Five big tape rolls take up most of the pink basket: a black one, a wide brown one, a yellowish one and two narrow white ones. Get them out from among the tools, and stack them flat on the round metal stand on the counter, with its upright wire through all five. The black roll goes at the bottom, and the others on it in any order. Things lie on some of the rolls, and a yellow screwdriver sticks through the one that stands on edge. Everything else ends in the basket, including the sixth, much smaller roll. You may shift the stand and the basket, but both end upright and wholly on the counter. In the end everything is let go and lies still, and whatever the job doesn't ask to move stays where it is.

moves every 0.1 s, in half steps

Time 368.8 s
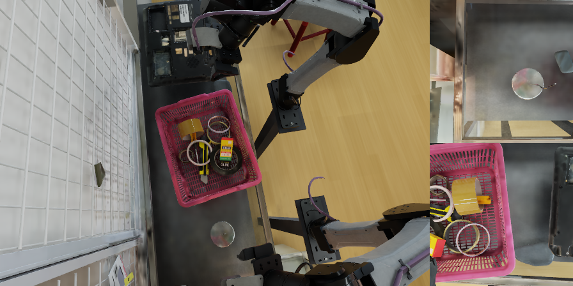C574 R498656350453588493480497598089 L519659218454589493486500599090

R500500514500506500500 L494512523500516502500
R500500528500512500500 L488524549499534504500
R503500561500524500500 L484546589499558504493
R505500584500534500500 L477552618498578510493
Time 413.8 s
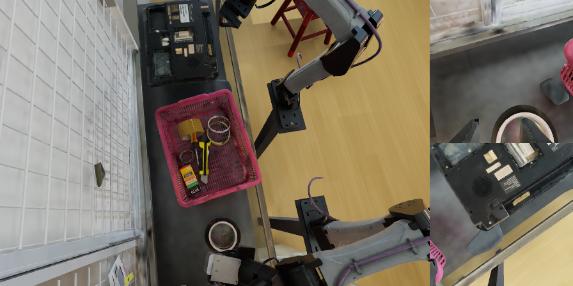C574 R511656394459588523544497590089 L502680226432571516521498598024

L523446599496514477500
L521498625490516474500
L517544636486516472500
L508556627482512475500
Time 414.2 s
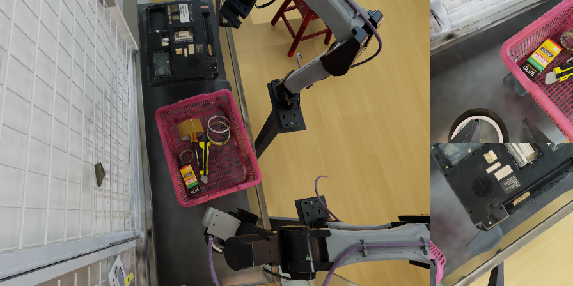C574 R511656394459588523544497590089 L504677250442578523538500593024

L498564615481508479500
L490568614479508480500
L484564615478508484500
L479556620480510489500
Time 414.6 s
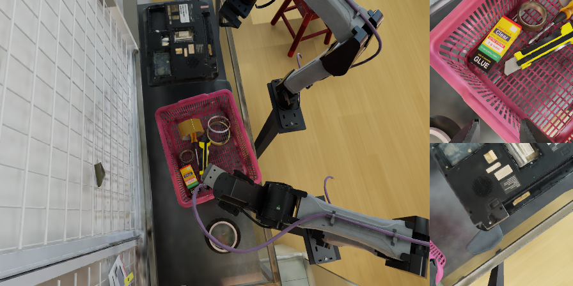C574 R511656394459588523544497590089 L506690272457588522551503586024

L472540625481512495500
L468532629482512497500
L467532631482514497500
L469538631483514495500
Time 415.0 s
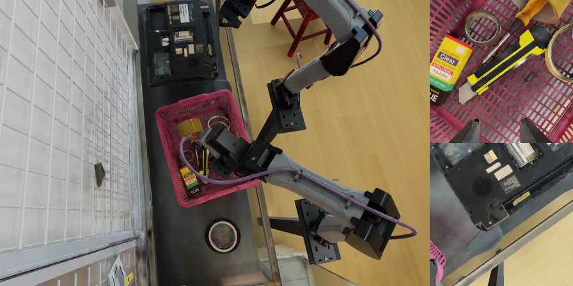C574 R511656394459588523544497590089 L503698296464592519562508578024

L476544628481516491500
L483548623480518489500
L489550608480516489500
L494554590480514489500
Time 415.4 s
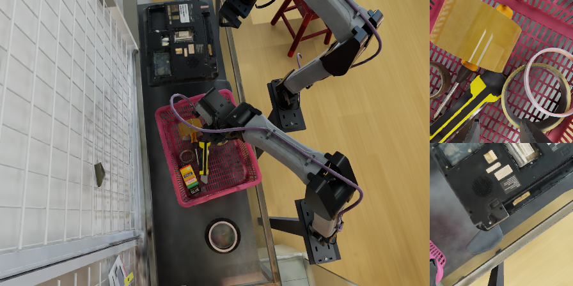C574 R511656394459588523544497590089 L499706320471594517572510569024

L498548564481510489500
L497542546483508491500
L499526516485504494500
L501514496488500496500
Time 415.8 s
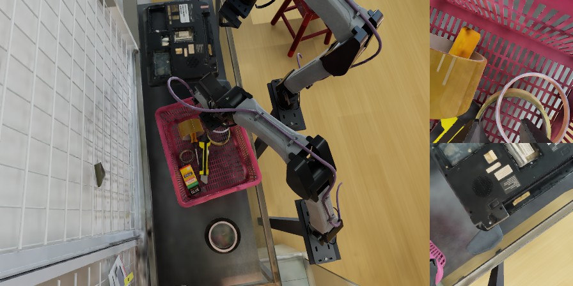C574 R511656394459588523544497590089 L499712329475596514575510565024

L502506486488498498500
L500504486490498498500
L500502488492498499500
L500504490492498499500
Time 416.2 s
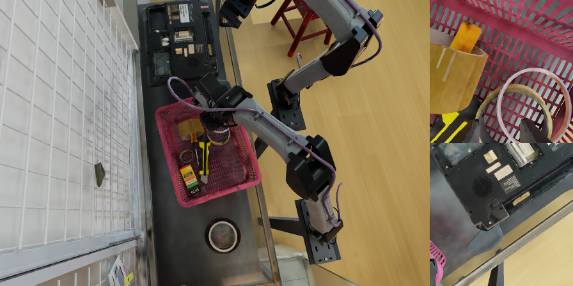C574 R511656394459588523544497590089 L499712328475596512575511565024

L499504492494500499500
L499506494
L501506496
L500504498
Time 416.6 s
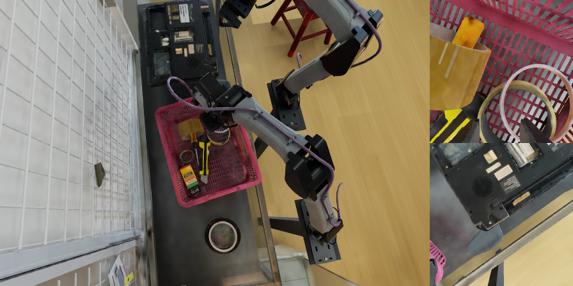C574 R511656394459588523544497590089 L499712327476596510575512565024

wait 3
L495520505502500502500
L493542509503500505500
L493556505
L498564500
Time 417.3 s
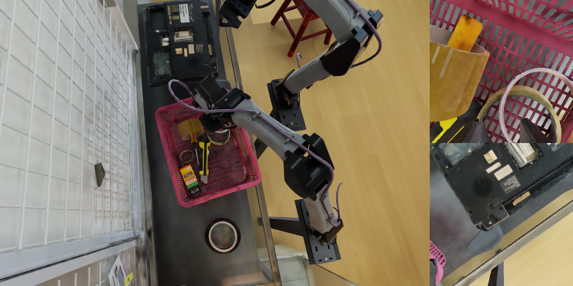C574 R511656394459588523544497590089 L499717327475596510575513565024

L498554500502500500500
L496542501
L496538499502500500500
L501540496
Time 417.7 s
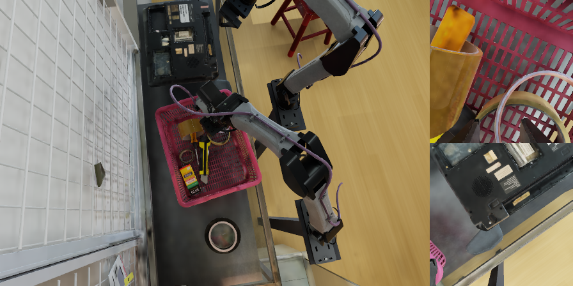C574 R511656394459588523544497590089 L499723327475596510575513565024

L503532496
L503524496
L502514498
L502512498
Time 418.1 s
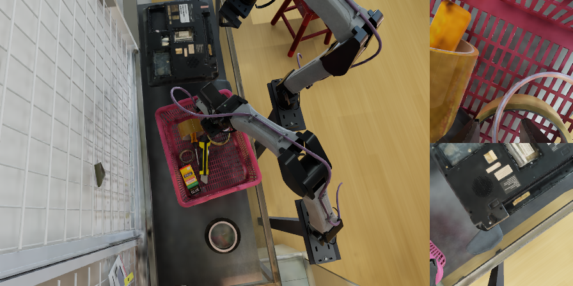C574 R511656394459588523544497590089 L499725327475596510575513565024

L503512496
L503508496
hold
hold
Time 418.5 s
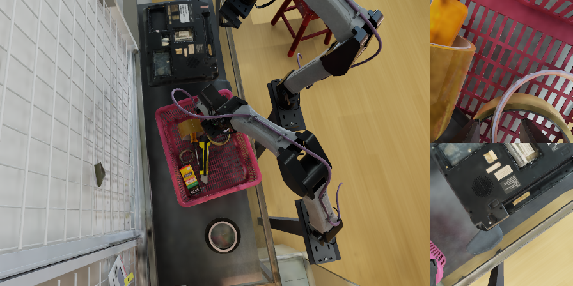C574 R511656394459588523544497590089 L499727326475596510575513565024

hold
hold
hold
L500498500500500498494
L500498500500500500494
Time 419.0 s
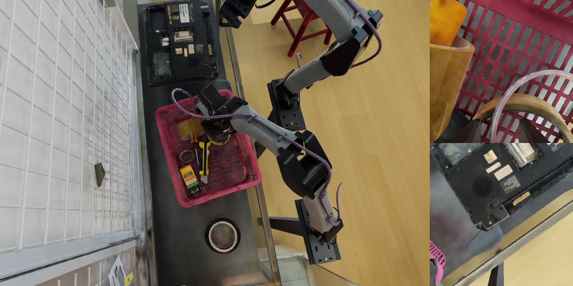C574 R511656394459588523544497590089 L499727327475596510575513565021

L498498498498500500488
L498498498498500500489
L498498500500500500491
L500498500500500500494
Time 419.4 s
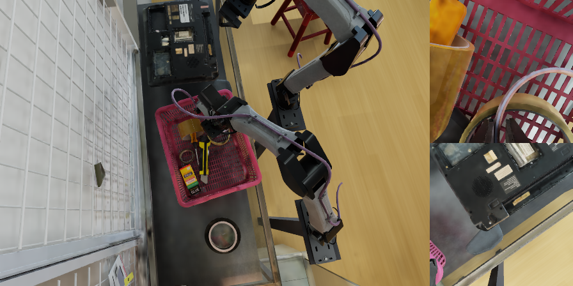C574 R511656394459588523544497590089 L499727326475596510575512565007

L500496500500500500495
L500498500500500500495
L500498500500500500495
hold
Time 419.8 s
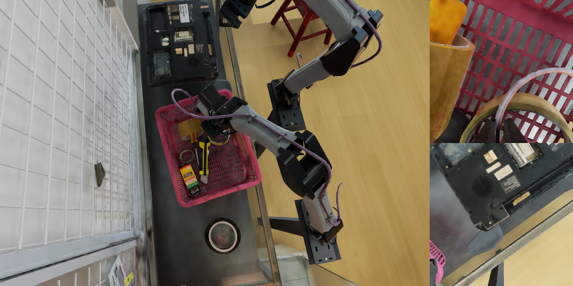C574 R511656394459588523544497590089 L499727326475596510575512565004

hold
L500468502500500500504
L500438500
L502422472504492503500
L507418440506486503500
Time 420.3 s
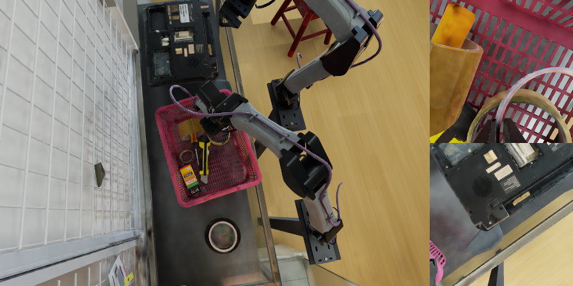C574 R511656394459588523544497590089 L499721325476597510575512565004

L514420395509474506500
L514416371513466508500
L512418358517460511500
L508420361520458515500
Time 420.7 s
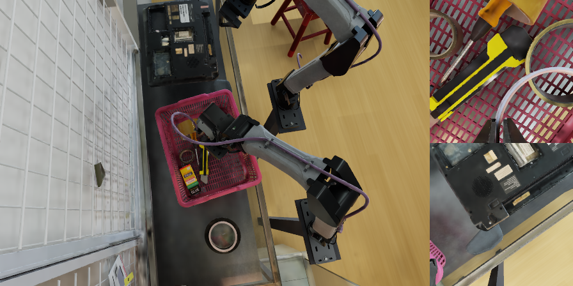C574 R511656394459588523544497590089 L503710303473596508563511577004

L508424361522456518500
L510428362522456516500
L510430362522458516500
L510432362520458515500
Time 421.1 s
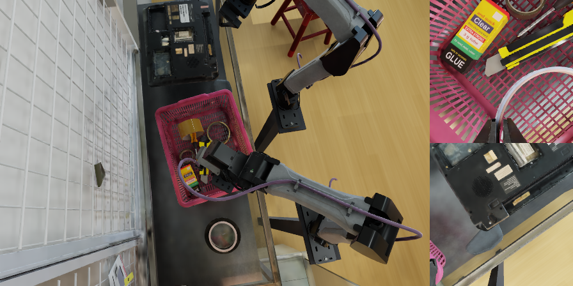C574 R511656394459588523544497590089 L504699278464593508543508590004

L516436359518460513500
L520440357517462511500
L524444358517464509500
L528446359515466508500
